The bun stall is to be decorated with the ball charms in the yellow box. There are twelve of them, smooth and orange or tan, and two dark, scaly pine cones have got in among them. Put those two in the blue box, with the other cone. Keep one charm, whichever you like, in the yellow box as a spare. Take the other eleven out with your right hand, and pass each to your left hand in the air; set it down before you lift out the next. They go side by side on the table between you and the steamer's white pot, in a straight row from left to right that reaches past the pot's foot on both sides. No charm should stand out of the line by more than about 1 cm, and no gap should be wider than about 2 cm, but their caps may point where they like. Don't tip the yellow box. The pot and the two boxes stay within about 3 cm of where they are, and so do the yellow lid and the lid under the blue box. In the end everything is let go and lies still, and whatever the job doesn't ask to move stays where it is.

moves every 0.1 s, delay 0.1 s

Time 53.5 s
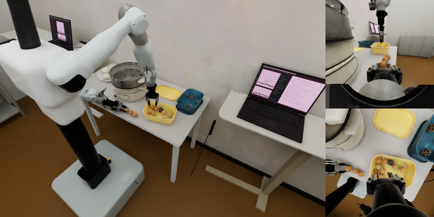C543 R482709473501600501599499488044e471552431 L432727481592532477475500403036e288666469

hold
R501513500500494500500 L500501500500500500514
R502526500500488500500 L500500500500500500509
R499531499499492501500 L500500500500500500520
R498530499 L500500500500500500514
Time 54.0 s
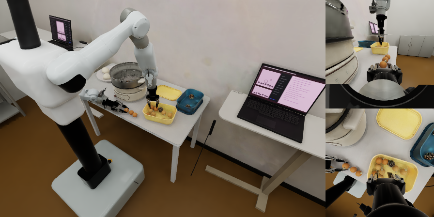C543 R483717472501600501600499498044e472557434 L432728481592532477475500403048e288666469

R498524501 L500499500500500500509
R498519500 L499498500
R499512501 L499496500
R499508501 L498495501
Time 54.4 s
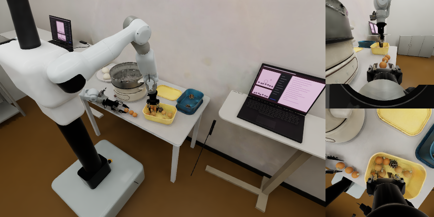C543 R483725472500600500600500498044e473564436 L432727481592532476475500403057e287666470

R499504502 L497493501
R498502502 L496491501
R498501502 L496490500
R498501502 L495489498
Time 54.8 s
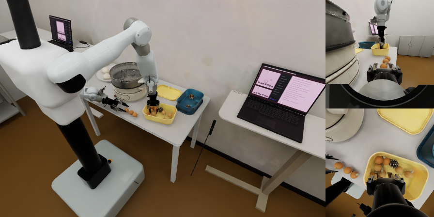C543 R483726472501600500600499498044e473565437 L432723482592531477475501403057e286665470

R498501502 L494488497
R499500502 L494487497
R499500502501500500479 L496485497499499500500
R499501502501500500479 L497485496499498500500
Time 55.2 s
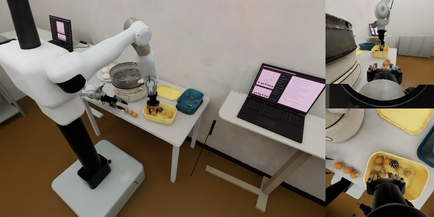C543 R483726472501600501600499498039e473565437 L430717482592532477475501403057e283663471

R499500501500500500486 L499485495499497500500
R499500501500500500489 L500485494499496500500
R499495500500500500489 L503484493499495500500
R499490500500500500489 L504485492499495500500
